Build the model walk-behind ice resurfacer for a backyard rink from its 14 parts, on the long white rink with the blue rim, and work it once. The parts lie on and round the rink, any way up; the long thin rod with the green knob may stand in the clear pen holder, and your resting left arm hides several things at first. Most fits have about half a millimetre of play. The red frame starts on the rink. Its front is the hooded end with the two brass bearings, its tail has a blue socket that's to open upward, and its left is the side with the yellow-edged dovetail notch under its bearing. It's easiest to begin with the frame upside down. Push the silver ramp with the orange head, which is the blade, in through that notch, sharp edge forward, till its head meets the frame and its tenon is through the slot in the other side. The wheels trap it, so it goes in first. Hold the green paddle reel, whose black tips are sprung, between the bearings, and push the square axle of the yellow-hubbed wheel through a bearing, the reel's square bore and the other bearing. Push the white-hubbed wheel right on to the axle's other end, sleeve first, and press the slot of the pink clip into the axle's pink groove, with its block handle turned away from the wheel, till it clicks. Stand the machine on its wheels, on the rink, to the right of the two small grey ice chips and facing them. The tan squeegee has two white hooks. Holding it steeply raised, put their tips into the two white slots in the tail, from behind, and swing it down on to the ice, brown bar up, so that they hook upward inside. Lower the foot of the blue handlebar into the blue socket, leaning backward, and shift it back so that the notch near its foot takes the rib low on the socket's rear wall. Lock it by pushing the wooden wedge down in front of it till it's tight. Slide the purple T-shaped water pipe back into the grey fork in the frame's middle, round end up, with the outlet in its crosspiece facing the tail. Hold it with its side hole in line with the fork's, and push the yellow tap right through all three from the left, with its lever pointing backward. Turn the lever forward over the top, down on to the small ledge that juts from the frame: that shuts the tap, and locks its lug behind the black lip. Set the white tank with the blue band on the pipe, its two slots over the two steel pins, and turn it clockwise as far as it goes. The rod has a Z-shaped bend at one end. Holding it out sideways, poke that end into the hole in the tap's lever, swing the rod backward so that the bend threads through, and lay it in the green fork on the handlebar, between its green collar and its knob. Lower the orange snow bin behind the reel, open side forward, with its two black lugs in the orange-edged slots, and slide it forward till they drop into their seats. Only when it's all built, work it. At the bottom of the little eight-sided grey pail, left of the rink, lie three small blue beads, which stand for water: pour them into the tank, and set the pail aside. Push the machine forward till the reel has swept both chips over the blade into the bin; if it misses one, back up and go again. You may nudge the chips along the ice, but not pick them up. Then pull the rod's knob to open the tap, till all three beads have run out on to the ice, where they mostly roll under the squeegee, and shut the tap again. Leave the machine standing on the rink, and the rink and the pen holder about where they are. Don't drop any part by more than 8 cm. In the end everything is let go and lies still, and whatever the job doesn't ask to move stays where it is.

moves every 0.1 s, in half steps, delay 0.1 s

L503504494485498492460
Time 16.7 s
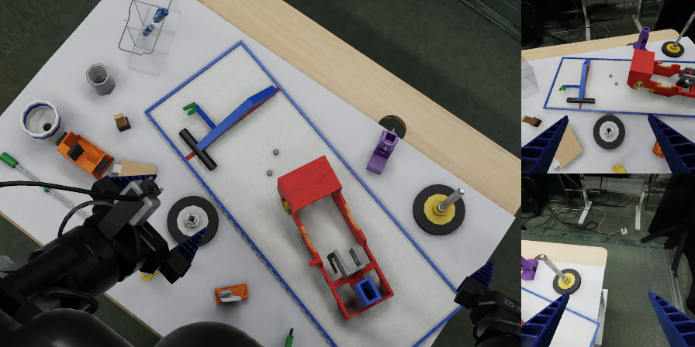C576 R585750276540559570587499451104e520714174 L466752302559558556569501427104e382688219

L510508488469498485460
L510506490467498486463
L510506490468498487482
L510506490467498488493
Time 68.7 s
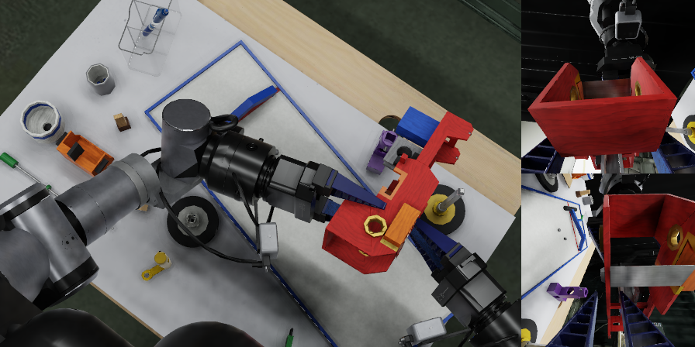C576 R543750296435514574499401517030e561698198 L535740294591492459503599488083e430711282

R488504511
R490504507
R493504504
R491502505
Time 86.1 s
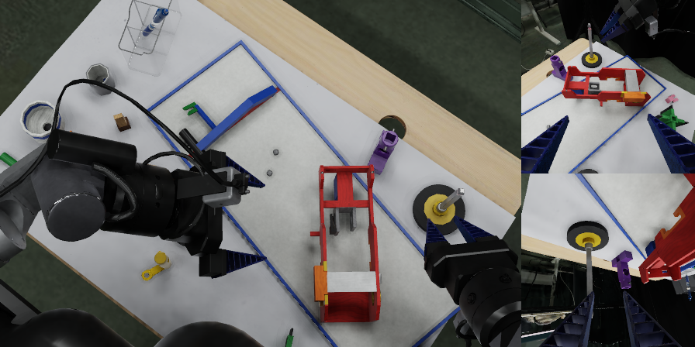C576 R560766298486575564401491489039e579673198 L496748294583556496501491400102e386703258

R518510513506506494500
R517516507504508495500
R518510508504506495500
R513510507503506496500
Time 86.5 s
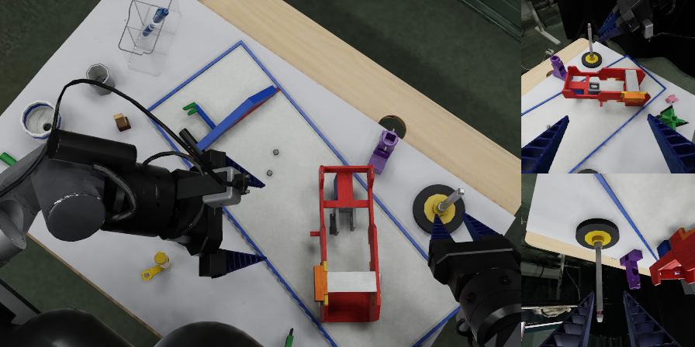C576 R564768300491573568400496492039e576680195 L496748294583556496501491400102e386703258

R513508507504506495500
R510508506504506498500
R514510504503506496500
R512504505
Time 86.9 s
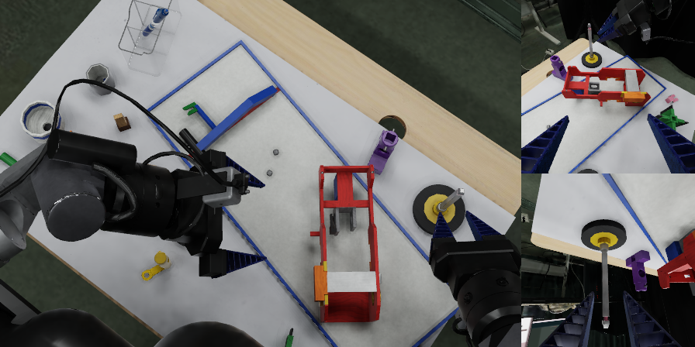C576 R566770302496571570400499495039e574684194 L496748294583556496501491400102e386703258

R504504500
hold
hold
hold
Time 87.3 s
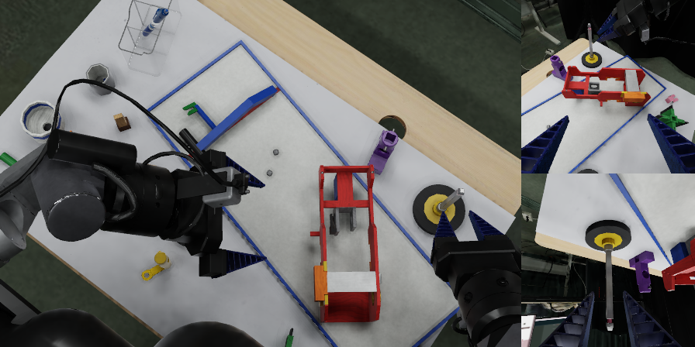C576 R567771302497571570400500497039e572686193 L496748294583556496501491400102e386703258

R499504507500506500500
R498510513500510500500
R496514514501512502500
R502514512500512500500
R501514511500512500500
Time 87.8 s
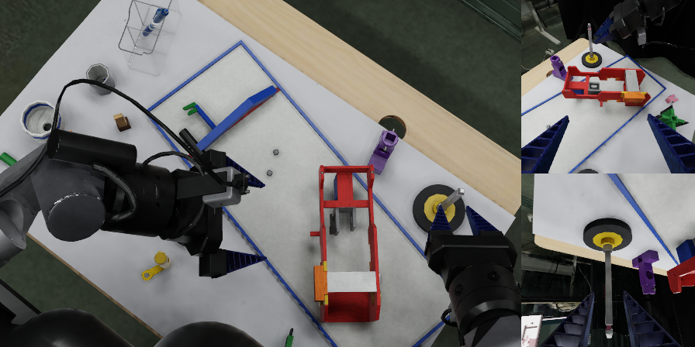C576 R566773304502571571400500503039e569691193 L496748294583556496501491400102e386703258

R501508506500508500500
R501510506
R504512512
R501512515
